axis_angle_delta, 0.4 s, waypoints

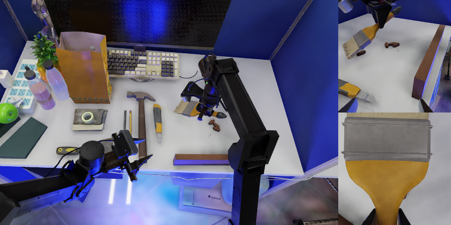R 435 -253 113, 1 -8 -100, 83 -56 5, 20. L 286 -21 126, 39 -89 -22, -91 -40 0, 57. Camera 0 -5 846, 50 -12 -86, -7 -99 10

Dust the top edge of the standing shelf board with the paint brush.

right position: 2.7 0.0 -4.2; rotation: 0.05 0.05 -1.00 10.1; gripper: 0.0
left position: 0.0 0.0 0.0; gripper: 5.6
